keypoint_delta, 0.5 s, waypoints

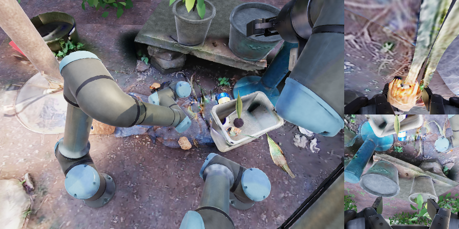R 237 303 405, 7 70 71, -99 13 -3, 73. L -73 952 722, -45 71 55, -78 0 -63, 52. Camera 986, 1 87 50, 100 -2 0

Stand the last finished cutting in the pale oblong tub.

R500500500500500501500500501 L529305487584548481521542434
